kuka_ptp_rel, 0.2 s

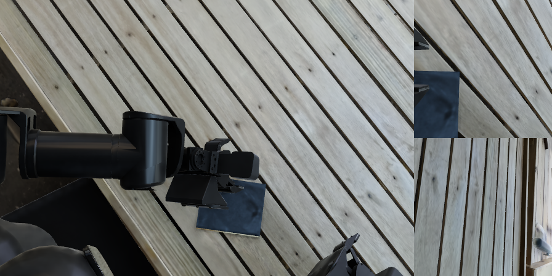R joints 13 -11 6 -97 -10 29 3, 465 -213 128, 80 15 -58, 17 -99 -3, 105. L joints 10 20 -33 -101 5 49 -8, 332 69 45, 43 -36 -83, -65 -76 -1, 41. Camera 217 13 1185, 9 14 -99, 83 -56 0

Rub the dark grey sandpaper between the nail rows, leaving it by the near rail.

L: PTP_REL {A1 -1.07, A2 -0.42, A3 -0.88, A4 1.59, A5 -0.33, A6 -0.18, A7 -0.23}
L: GRIP(39.9)
